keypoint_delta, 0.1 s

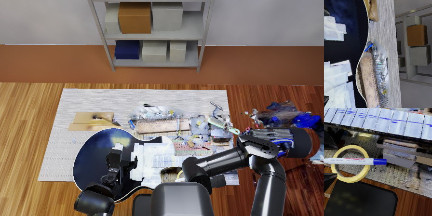R 114 1090 173, -7 95 31, 22 31 -92, 37. L -194 1026 291, 12 59 80, 99 1 -15, 107. Camera 1198, -1 88 47, 100 2 0

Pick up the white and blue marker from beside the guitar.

R499506502501501495499498503
